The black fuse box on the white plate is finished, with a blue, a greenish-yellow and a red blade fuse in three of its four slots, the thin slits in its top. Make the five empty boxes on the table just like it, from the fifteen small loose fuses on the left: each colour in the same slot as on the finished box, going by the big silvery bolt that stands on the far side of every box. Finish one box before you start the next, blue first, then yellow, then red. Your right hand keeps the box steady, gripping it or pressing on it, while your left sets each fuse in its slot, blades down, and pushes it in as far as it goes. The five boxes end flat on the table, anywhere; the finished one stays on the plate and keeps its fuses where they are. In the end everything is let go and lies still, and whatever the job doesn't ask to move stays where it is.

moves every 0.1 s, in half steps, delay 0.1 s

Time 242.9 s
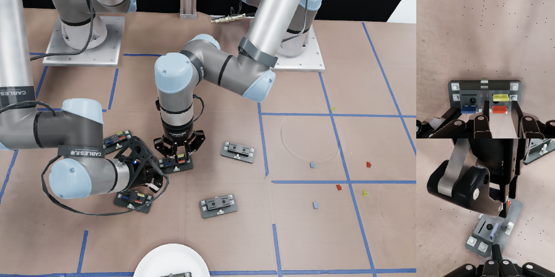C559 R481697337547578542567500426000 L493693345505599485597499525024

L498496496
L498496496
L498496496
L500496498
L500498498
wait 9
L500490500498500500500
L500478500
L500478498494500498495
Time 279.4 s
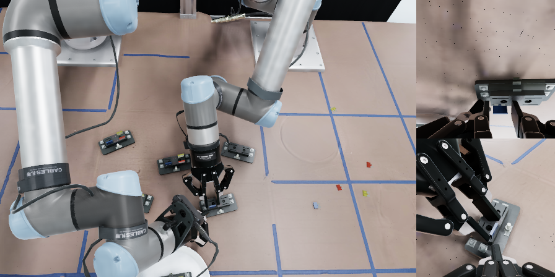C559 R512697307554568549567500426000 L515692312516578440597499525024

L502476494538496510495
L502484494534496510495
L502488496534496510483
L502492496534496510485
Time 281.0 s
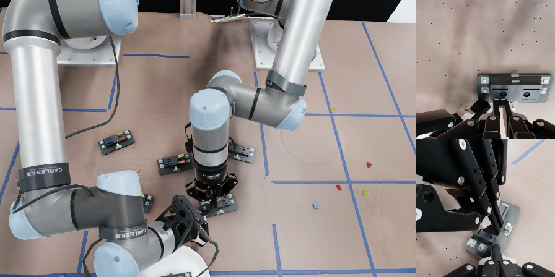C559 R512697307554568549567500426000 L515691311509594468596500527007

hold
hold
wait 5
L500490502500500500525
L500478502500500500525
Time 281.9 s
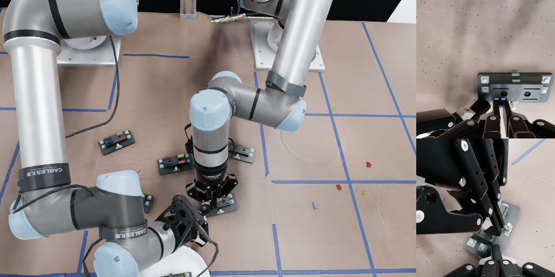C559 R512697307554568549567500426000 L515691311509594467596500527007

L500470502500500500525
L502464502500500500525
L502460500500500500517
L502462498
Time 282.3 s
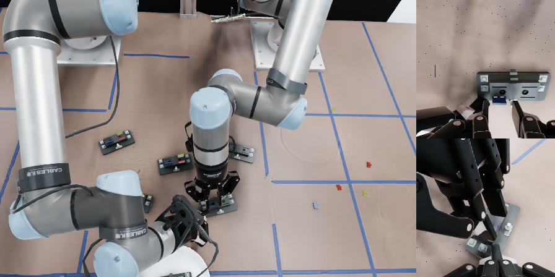C559 R512697307554568549567500426000 L515689311509594468596500527033

L504464498500502498500
L504464498500504496500
L506464498500506496500
L508464498500508494500
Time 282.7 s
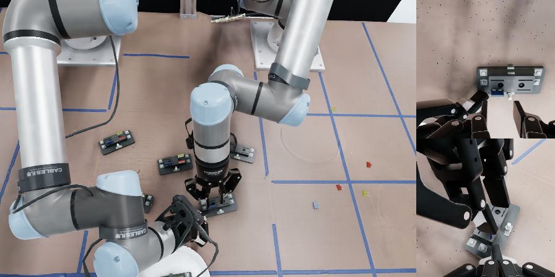C559 R512697307554568549567500426000 L516685311510594468597499526032

L508464500500508494500
L510464500500510492500
L510464500500512492500
L510464500500514490500
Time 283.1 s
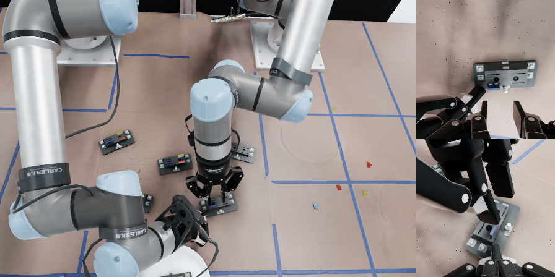C559 R512697307554568549567500426000 L517682311511594468597496522032

L510466500500514490500
L512466500500516488500
L512466500502518488500
L512464500502520486500
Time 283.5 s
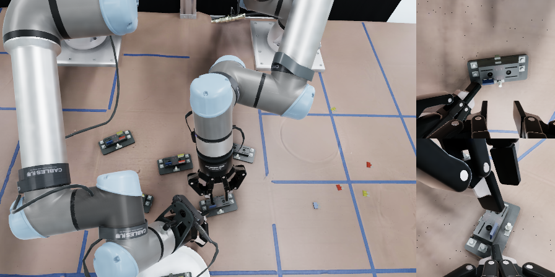C559 R512697307554568549567500426000 L519679311513594468598491516032

L512464500502522486500
L512464500502522484500
L512464500502524484500
L514464500502526482500
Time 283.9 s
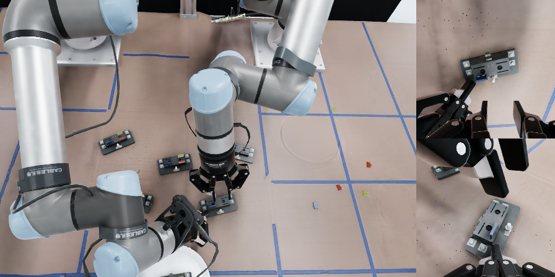C559 R512697307554568549567500426000 L520676312516593468599485507032

L514464500502526480500
L516464502504528480500
L516464502504530478500
L516464502506532478500
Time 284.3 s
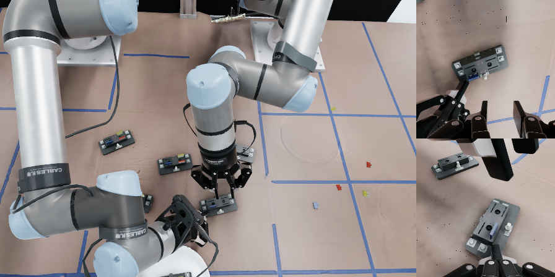C559 R512697307554568549567500426000 L522672312520592468597477496032

L516464502506532476500
L516464502508534476500
L516466502508534474500
L518466500510536474500
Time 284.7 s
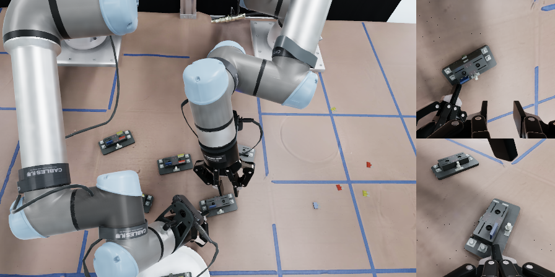C559 R512697307554568549567500426000 L524669312525591468593468482032

L518464500510536472500
L518464500512538470500
L518464502512540470500
L518464502514540470500
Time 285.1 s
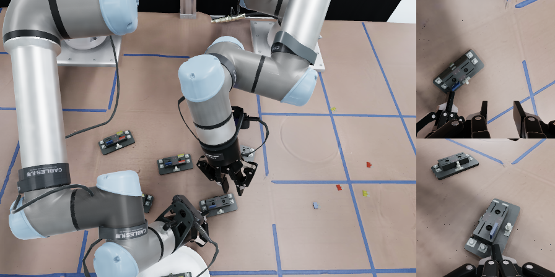C559 R512697307554568549567500426000 L527666312531590468585459466032

L520464502516542468500
L520464502518542468500
L520464502520544466500
L520464502522544466500
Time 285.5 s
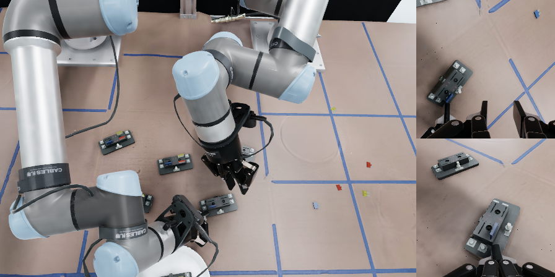C559 R512697307554568549567500426000 L529662312537588469572452449032

L520464502524544466500
L520464504526546464500
L522464504528546464500
L516472502522536472500
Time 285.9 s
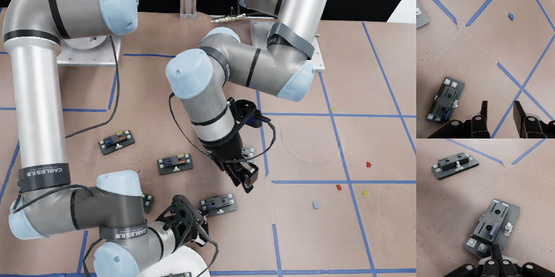C559 R512697307554568549567500426000 L532659313544585470553449432032

L510480502516524482500
L506486500508514490500
L502492500504508494500
L500496500
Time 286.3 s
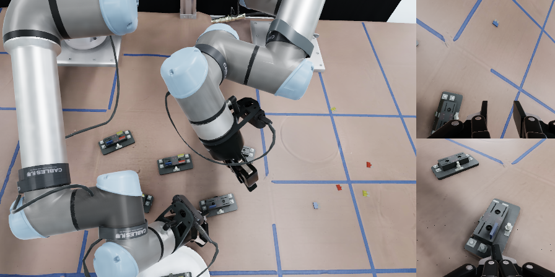C559 R512697307554568549567500426000 L533657313547583471542450424032

L500496500
hold
hold
L502500498
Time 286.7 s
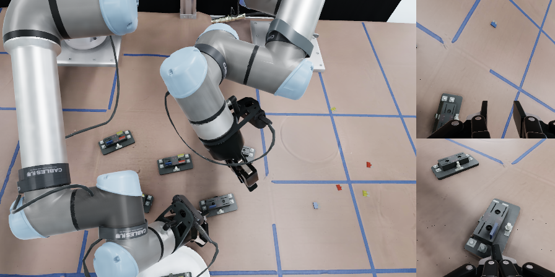C559 R512697307554568549567500426000 L533656313547583471541450424032

L514508492500504496500
L534520482502508492500
L560536473504512488500
L588552463508518482500
L614566457510522476500
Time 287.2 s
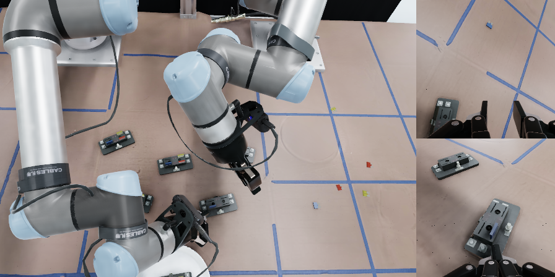C559 R512697307554568549567500426000 L538659311549582470536449422032

L638578455514528470500
L660586459516530464500
L680592468520532460500
L696594480524532456500
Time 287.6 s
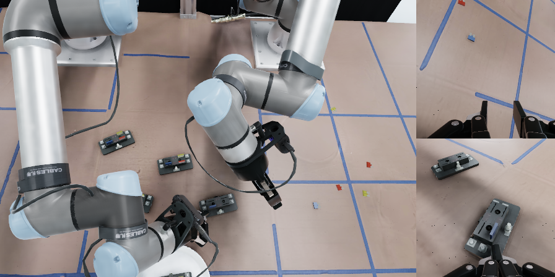C559 R512697307554568549567500426000 L555668305556577468520450416032

L708594494528532454500
L716590512532530452500
L718586528536528450500
L714580546538524450500
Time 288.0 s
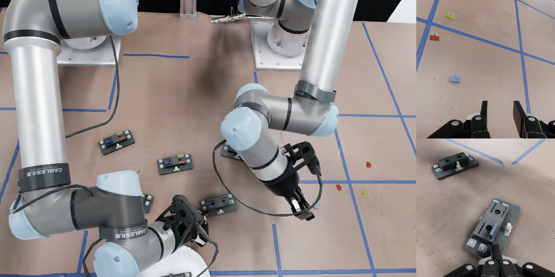C559 R512697307554568549567500426000 L579680304565569469500459409032

L705572562540522452500
L695564574542518454500
L679554584542516458500
L661546587540512462500
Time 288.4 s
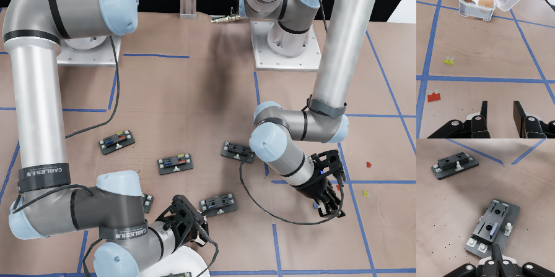C559 R512697307554568549567500426000 L604688311576560473484476404032

L641538585538510466500
L617530579534506472500
L593522567528504478500
L566516551520502484500
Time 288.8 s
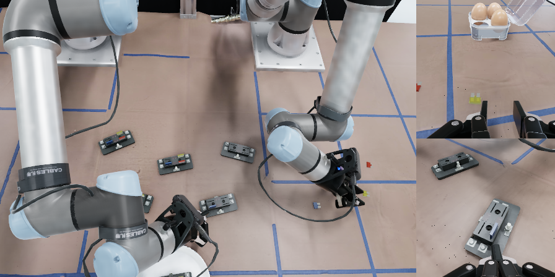C559 R512697307554568549567500426000 L620692321582553478478494403032

L542510534514502490500
L524506520508502494500
L512502512
L506502506
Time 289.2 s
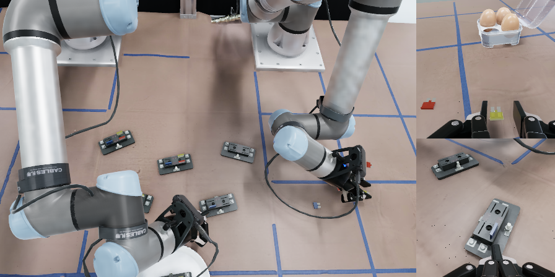C559 R512697307554568549567500426000 L625693325584550480477500403032

L504500504
hold
hold
hold
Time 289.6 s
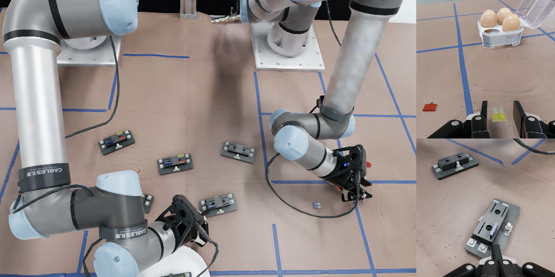C559 R512697307554568549567500426000 L625693325584550480477500403032

L500504500500498500494
L500506500500496500494
L500508500500494500494
L500510500500494500490
L500510500
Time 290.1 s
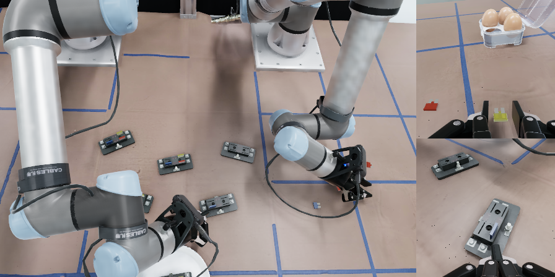C559 R512697307554568549567500426000 L626694325585550482479500402026

L500510500500494500500
L500508498
L498508498
L498508498
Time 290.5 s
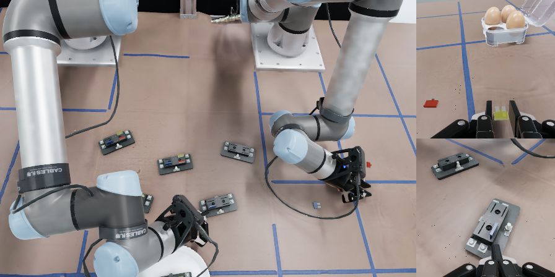C559 R512697307554568549567500426000 L626695325585550484481501402022

L498508498
L498508498
L498508498
L498508498
